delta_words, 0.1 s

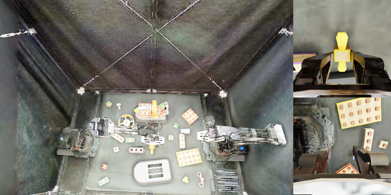R 360 1031 209, 0 100 -1, -100 0 3, 45. L 34 1190 202, -2 98 -18, 100 1 -6, 31. Camera 1228, 0 90 44, 100 0 0

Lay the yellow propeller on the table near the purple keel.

R right 0 tipaway 0 open 1 L right 6 down 7 away 7 ccw 1 tipright 1 close 31
